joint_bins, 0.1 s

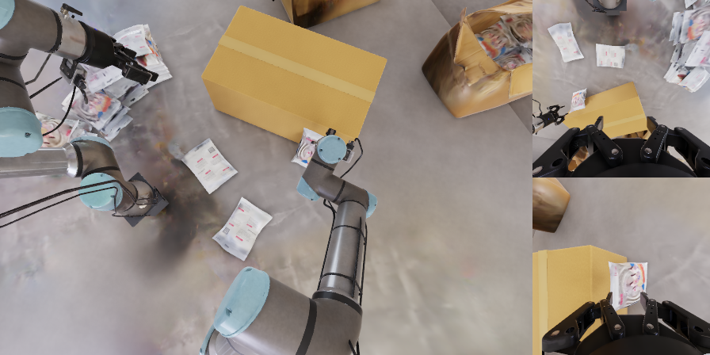R joints 108 -54 90 -147 -89 -94, 679 -21 270, 34 13 -93, -87 -34 -36, 60. L joints 72 -126 112 -103 -83 -15, 372 441 613, 46 -1 -89, 1 100 -1, 87. Camera 307 -76 1165, 14 14 -98, 70 -71 0

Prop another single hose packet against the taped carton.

123 116 137 131 130 123 175 128 128 128 128 128 128 255
